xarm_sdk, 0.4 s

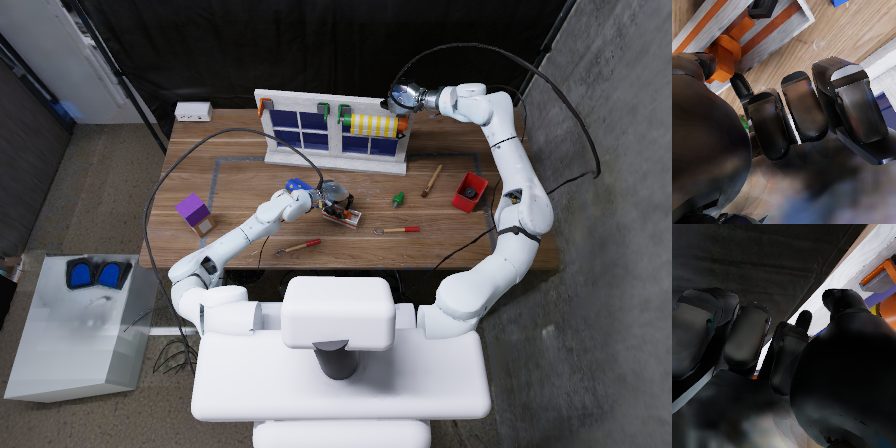R 734 -163 378, 77 0 -64, -13 -98 -16, 19, tips -20 -146 242, -20 -174 242, -5 -142 145, 20 -138 143, 37 -147 131. L 512 -9 60, -9 -24 -97, 93 -38 0, 16, tips -40 153 228, -40 180 226, -20 155 132, 0 156 130, 15 166 116. Camera -180 -10 1308, 46 2 -89, 2 -100 -2
right.set_servo_cartesian([734.0, -163.5, 377.6, -165.9, -49.0, -18.6])
right.set_gripper_position(174)
right.move_thumb(-20.3, -146.2, 242.2)
right.move_index(-19.7, -174.5, 242.1)
right.move_middle(-5.0, -142.1, 144.8)
right.move_ring(20.5, -138.0, 143.3)
right.move_little(36.7, -147.4, 131.1)
left.set_servo_cartesian([512.1, -9.1, 59.7, 179.9, 14.8, 67.9])
left.set_gripper_position(145)
left.move_thumb(-39.8, 153.5, 227.8)
left.move_index(-40.0, 179.6, 226.0)
left.move_middle(-19.7, 154.6, 132.4)
left.move_ring(0.2, 155.6, 130.2)
left.move_little(14.8, 166.0, 116.0)

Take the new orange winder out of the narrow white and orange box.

right.set_servo_cartesian([734.1, -163.6, 377.7, -165.8, -48.9, -18.6])
right.set_gripper_position(199)
right.move_thumb(-20.2, -146.5, 242.0)
right.move_index(-19.6, -174.0, 241.9)
right.move_ring(20.5, -137.9, 143.5)
left.set_servo_cartesian([512.4, -9.2, 69.5, 180.1, 14.3, 67.9])
left.set_gripper_position(0)
left.move_thumb(-39.3, 154.6, 227.3)
